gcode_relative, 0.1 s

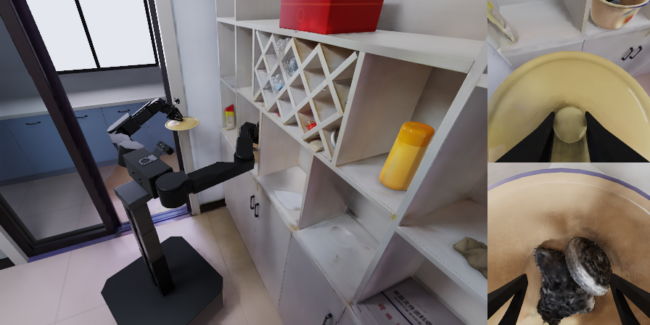R 796 -72 -332, 48 9 -87, 20 -98 0, 89. L 549 385 -220, 57 -51 -65, -65 -76 3, 32. Base. Camera -231 -947 440, 59 57 -56, 69 -72 0

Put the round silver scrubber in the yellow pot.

T1 G91 G1 X-7.9 Y-0.2 Z27.7 A0.8 B-2.2 C0.6 S89.6
T2 G91 G1 X5.1 Y-28.3 Z-1.9 A0.1 B0.0 C1.0 S11.8
